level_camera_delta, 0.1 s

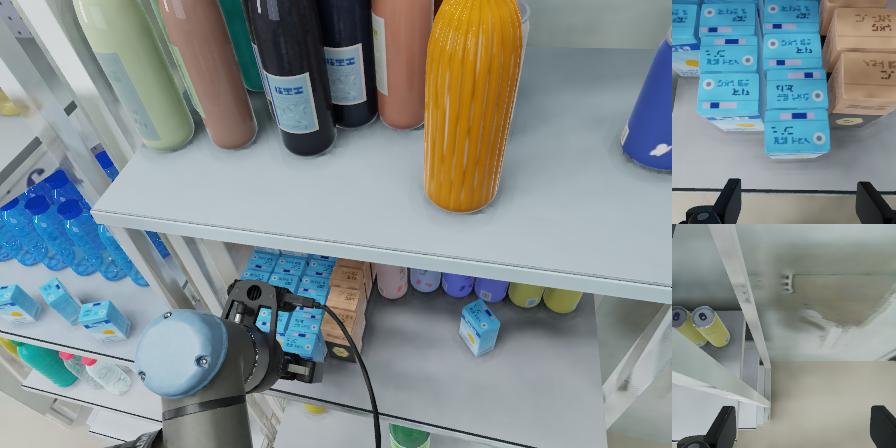R 424 339 203, 14 88 46, 96 -2 -26, 88. L -154 648 304, 11 91 39, 96 -1 -27, 76. Camera 757, -9 75 66, 99 12 0

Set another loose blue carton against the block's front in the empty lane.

L511501500500505500499
